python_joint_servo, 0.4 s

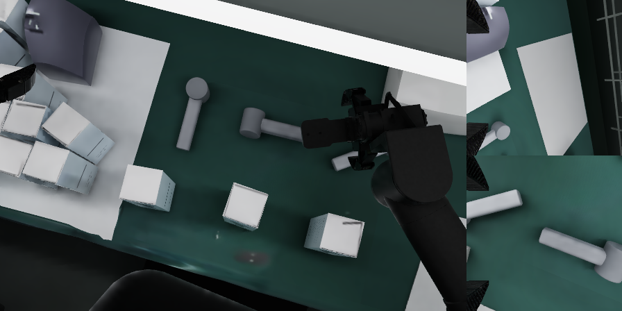R joints -23 -32 45 -99 58 20 78, 449 -163 131, 23 3 -97, 90 38 22, 105. L joints 14 16 44 -131 -16 54 -78, 366 449 334, 75 -29 -60, -36 -93 1, 105. Camera 159 12 964, 20 6 -98, 27 -96 0
right.servo_j([-0.403, -0.551, 0.786, -1.725, 1.011, 0.356, 1.354])
right.gripper.move(0.105)
left.servo_j([0.239, 0.274, 0.776, -2.294, -0.276, 0.938, -1.354])
left.gripper.move(0.105)

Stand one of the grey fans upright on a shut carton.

right.servo_j([-0.521, -0.600, 0.978, -1.582, 1.157, 0.223, 1.436])
